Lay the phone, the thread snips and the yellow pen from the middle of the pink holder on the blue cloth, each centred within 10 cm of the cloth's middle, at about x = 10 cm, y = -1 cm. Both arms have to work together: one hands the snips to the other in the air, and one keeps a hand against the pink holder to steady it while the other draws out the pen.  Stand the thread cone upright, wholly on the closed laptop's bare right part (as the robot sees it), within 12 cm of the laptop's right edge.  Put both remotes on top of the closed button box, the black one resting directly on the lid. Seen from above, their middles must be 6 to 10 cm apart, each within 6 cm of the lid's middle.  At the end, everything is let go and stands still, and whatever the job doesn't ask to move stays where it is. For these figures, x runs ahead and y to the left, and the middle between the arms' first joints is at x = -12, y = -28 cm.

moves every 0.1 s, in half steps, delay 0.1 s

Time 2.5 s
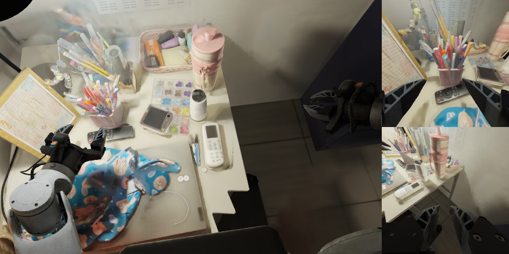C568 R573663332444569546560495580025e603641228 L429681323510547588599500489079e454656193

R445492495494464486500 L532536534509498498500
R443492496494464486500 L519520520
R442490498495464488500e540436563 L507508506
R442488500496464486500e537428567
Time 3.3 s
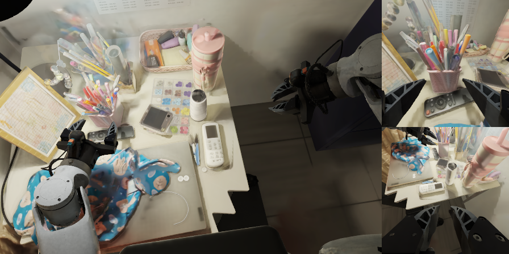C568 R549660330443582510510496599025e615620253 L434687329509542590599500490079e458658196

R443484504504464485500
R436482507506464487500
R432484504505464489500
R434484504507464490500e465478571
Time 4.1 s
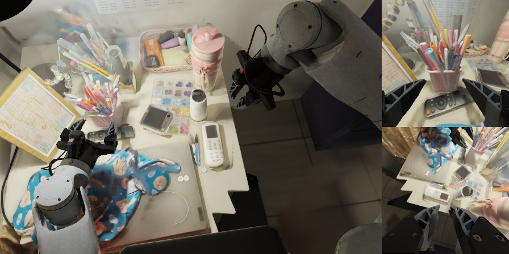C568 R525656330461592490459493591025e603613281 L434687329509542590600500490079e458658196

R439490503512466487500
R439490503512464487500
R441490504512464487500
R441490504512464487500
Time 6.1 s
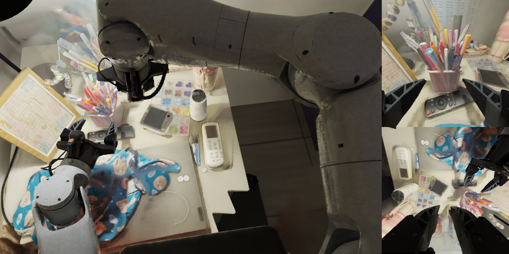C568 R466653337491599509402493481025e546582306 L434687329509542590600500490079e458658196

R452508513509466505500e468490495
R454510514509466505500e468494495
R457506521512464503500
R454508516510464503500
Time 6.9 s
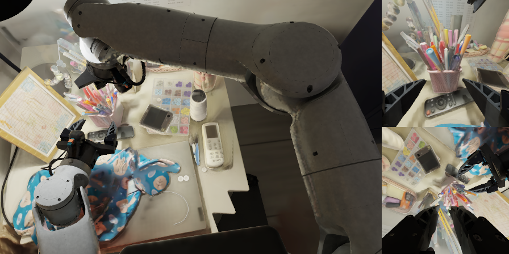C568 R446655344477596517426494433025e535585304 L434687329509542590600500490079e458658196

R476508504501486502500
R471506506503482503500e476492491
R472506504503484503500e474484490
R491504510507490498500
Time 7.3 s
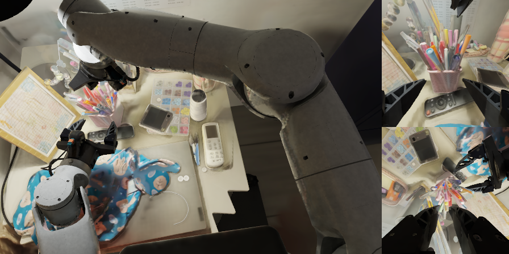C568 R439657345472595515436493424025e530586303 L434687329509542590600500490079e458658196

R492506506
R489508501
R490510499e480482490
R492510500e480478490
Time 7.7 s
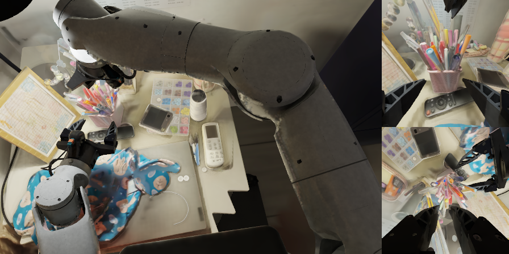C568 R437658346472595515438494422025e527585302 L434687329509542590600500490079e458658196

R497504510503498497500
R494504507
R493506502
R494508498e488488492
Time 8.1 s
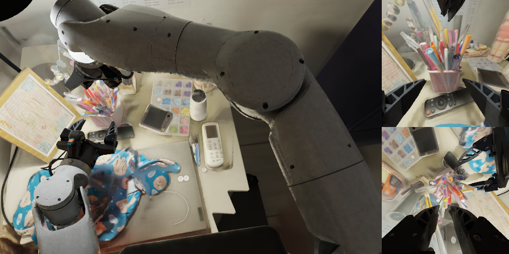C568 R436658347472595516439495421025e524583300 L434687329509542590600500490079e458658196

R496506499e491484493
R502498507
R501498504
hold
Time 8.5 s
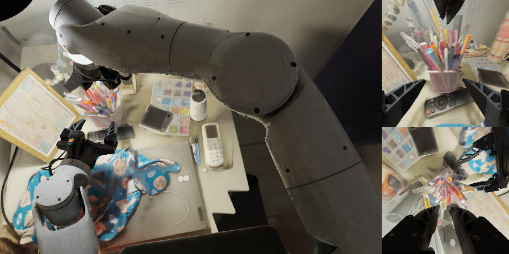C568 R435659346472595515439495421025e522582299 L434687329509542590600500490079e458658196

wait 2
R500510500 L503504505
R499520502 L504508509
R502528501 L504510514
R502530499 L504508516
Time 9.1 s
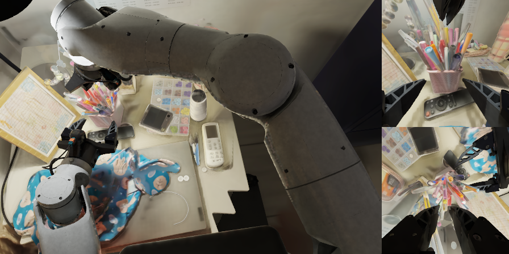C568 R435661347472595516439495421025e522583299 L434688330509542590600500490079e458658197

R503530497 L503506518
R503530497e496500499 L503506518
R501520496e497492497 L503508518
R504506501 L503508518
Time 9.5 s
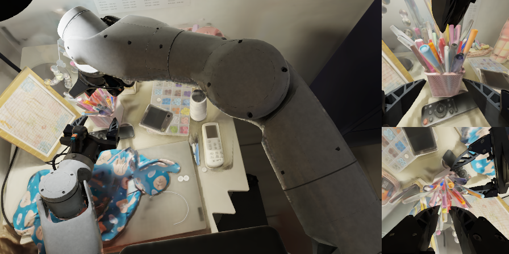C568 R435667346472595515439494421025e521585299 L434689333509542590600500491079e457659200

L503504511
L503500503
R500500500502500501488
R500500500502500501488
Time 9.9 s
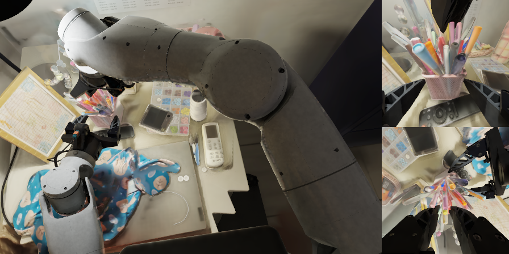C568 R435667346472595516439495421022e520584299 L434690335509542590600500490079e457660202

R502500501500498500493
hold
R503500503
hold
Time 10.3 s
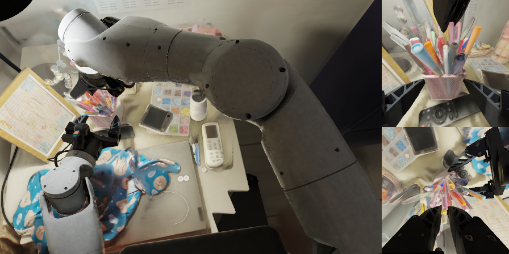C568 R435667346472595516439495421014e521584299 L435690335509542590600500490079e457660202

hold
hold
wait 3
R500500500500500500487 L500500500500500500494
R500500500500500500487 L500500500500500500494
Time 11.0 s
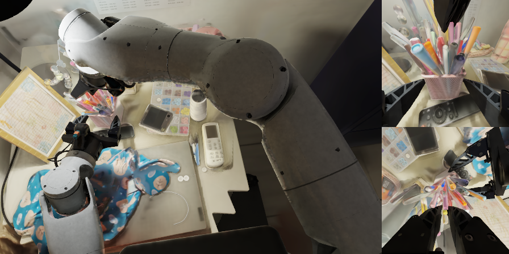C568 R435667346472595516439495421010e521584299 L435690335509542590600500490078e457659201

R500500500500500500495
R500500500500500500495
R500500500500500500495
hold
R498482501
R498466501
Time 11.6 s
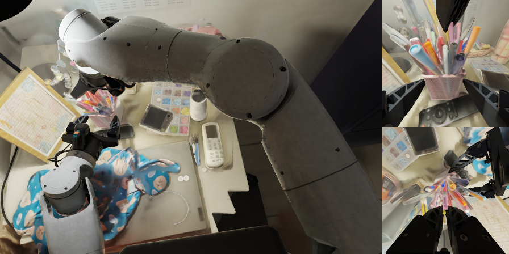C568 R435667346472595516440495420006e521584299 L435690335509542590600500490075e457659201

R495458503499494502495
R493460502498488501495
R495464503498478501495
R493464502497468503495e486480490
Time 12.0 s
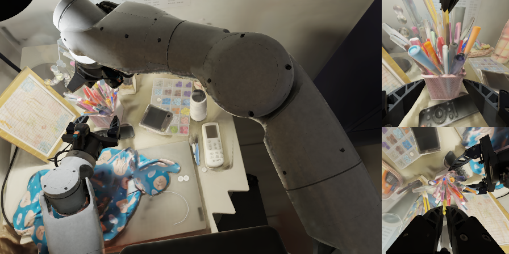C568 R435660347470595512446494416006e521581298 L435690335509542590600500490075e457659201

R497466503498466501495e477482485
R501466511502466501495
R497456510499468502495
R495448509499472502495
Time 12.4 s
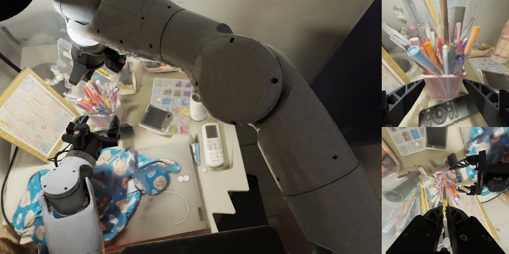C568 R434652346466594501470490405006e517578296 L435690335509542590600500490075e457659201

R492436512502488501495
R492430512
R493446509
R497452510503500505495
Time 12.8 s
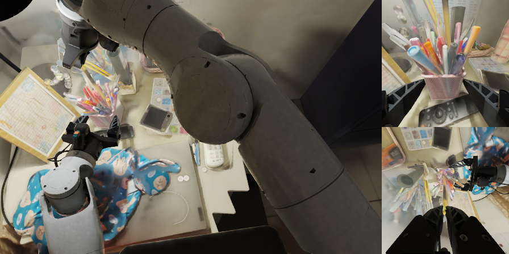C568 R433640347466594497478489403006e511579292 L435690335509542590600500490075e457659201

R503454505
R503450505500500506495
R503458505e513476504
R501476502
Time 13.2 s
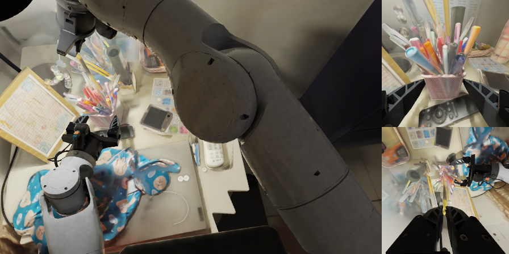C568 R433631349464593498479490403006e511576292 L435690335509542590600500490075e457659201

R498482499498502506495
R498484499e510484503
R501478496e504488499
R501482502499500502495
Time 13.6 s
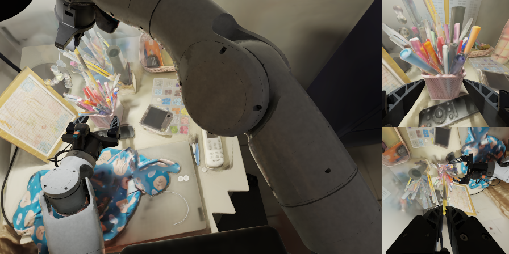C568 R434627349461592497479488403006e513573292 L435690335509542590600500490075e457659201

R498486499
R499488502
R500492500501500502495e506490500
R498494499e510486503
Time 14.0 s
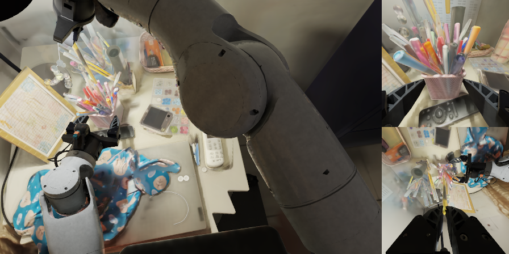C568 R434624349460592497479488403006e513573292 L435690335509542590600500490075e457659201

R502488499e502494499
R498492499
hold
hold
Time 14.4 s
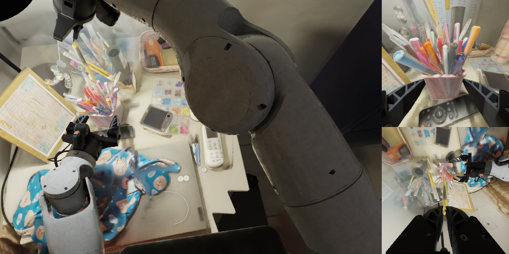C568 R434623349459591497479488403006e515570292 L435690335509542590600500490075e457659201

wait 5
R511500499495508503495 L500500500500500500504
R521500500491516504495
R536496498486524504495 L497490480
R540496497484530506495 L495480459
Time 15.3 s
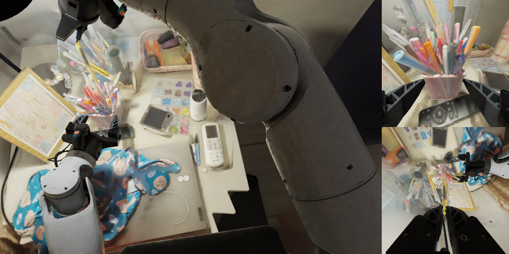C568 R437624350458591498470484406006e520566294 L435690334509542590600500490078e457659200

R546496492481530507495 L493476446
R552500500484532504495 L491472445
R550502500487530502495 L480460453
R543500496487528502495 L472450459
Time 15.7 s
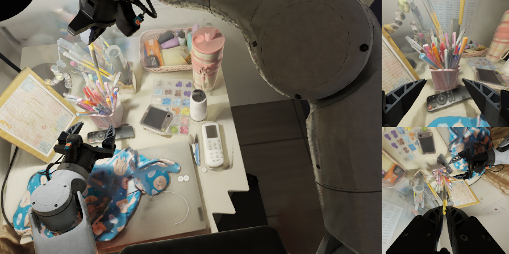C568 R445623349453588497451471418006e533558296 L433684325509542590600500490078e458656193

R530500496489520503495e517466484 L475458472
R528502498489516501495e506468481 L473456478
R532506499490518499495 L469448479
R531506494489520501495 L460438478
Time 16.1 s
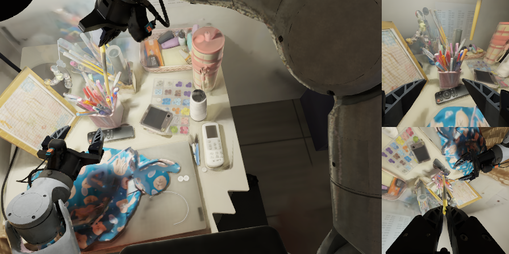C568 R451624348451587496439463430006e538552294 L428674319509542590600499490078e456654189

R521502498494512500495 L473462486
R518504495492512500495 L469462491502494501500
R522506488487518502495 L463454491502492499500
R529510487487518502495 L454438493506492502500
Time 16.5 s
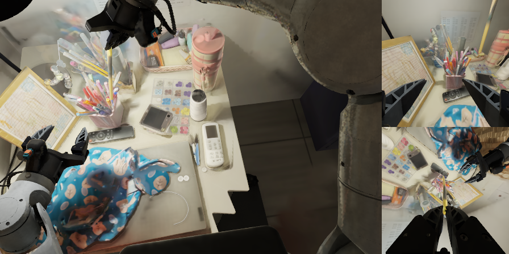C568 R455625347449586495432457440006e540549292 L421666316507542591600499492078e453654188

R519506493492510500495e503484488 L471460498504494501500
R516508488490512499495e499486489 L468462503504492501500
R518512480485516500495 L457454506506488500500
R523516477483516501495 L446442507508484500500
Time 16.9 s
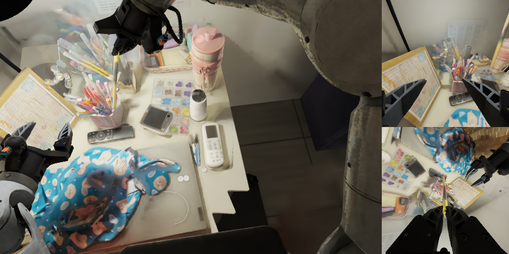C568 R459627344448585493427452452006e542546291 L414657315502539592600500498078e452655191

R517508490491510502495 L467464505506490500500
R520514483487514501495 L469466508506490502500
R526522468477522502495 L460462507506486500500
R534530462471524500495 L473468507506492500500
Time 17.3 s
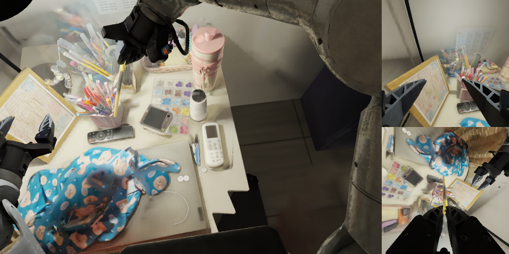C568 R463630339446583489423446466006e544545290 L405649317493536593600500507078e451657195

R534528462473524501495e536500504 L493488502
R530528461473524501495e542502506
R523526457470524504495
R521532454470524502495
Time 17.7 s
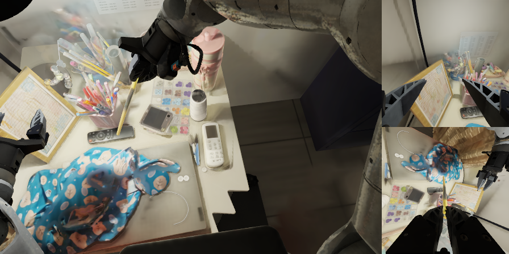C568 R469636332443580482420441492006e550544290 L403646317491534594600500510078e450658197

R523536457472526502495
R520534454472524502495e544516513
R518534453470524502495e551522517
R505534447470524504495
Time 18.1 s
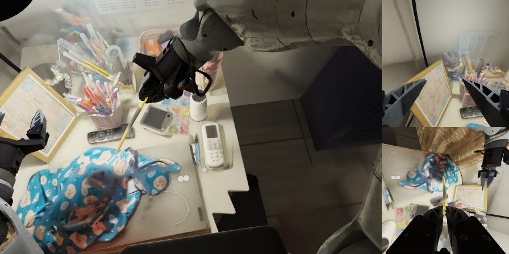C568 R473643323438575478421441519006e555545291 L403646317491534594600500509078e450658197

R503538445470524502495
R503542445470524502495
R501544446470524502495e528530518
R496546443470524502495e527538522
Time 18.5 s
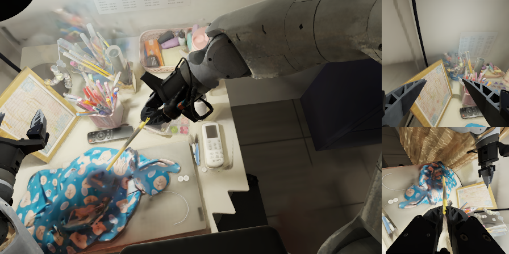C568 R473651313432569474428446545006e559549293 L403646317491534594600500509078e450658197

R487542438470524504495
R485544437470524502495 Le490498493
R487544438470524502495 Le490496493
R493528460481512501495e512532516
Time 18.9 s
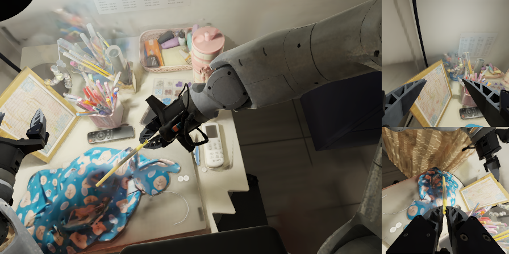C568 R471659302426562474440457567006e562556297 L403646317491534594600499509078e450658197

R493528460481512501495e514538516
R484534454476522504495
R491528458480514503495
R491528458481514501495
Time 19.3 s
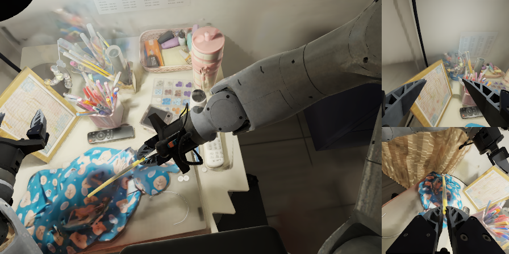C568 R469666294423558474449467579006e563563301 L403646317491534594600500509078e449658197

R484534454475522501495
R492528456481512501495
R487530459483510501495e504548514
R477536456479518502495e502564515
